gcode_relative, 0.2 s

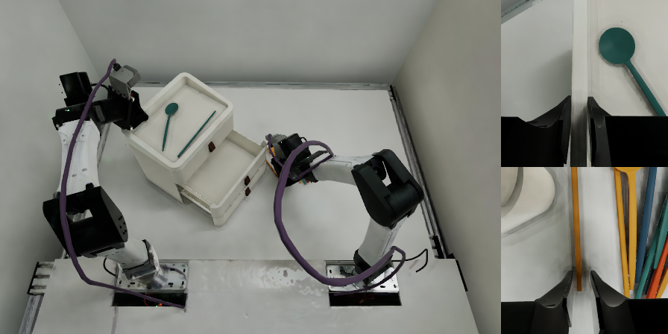R 317 -91 21, 43 26 -86, 51 -86 -1, 15. L 392 334 267, 71 -48 -51, -56 -83 1, 16. Camera -182 37 964, 50 -1 -87, 0 -100 2

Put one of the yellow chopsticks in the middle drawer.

T1 G91 G1 X0.7 Y0.2 Z0.3 A0.2 B0.0 C-0.2 S14.6
T2 G91 G1 X-0.2 Y0.6 Z-0.2 A0.0 B-0.1 C0.1 S0.0
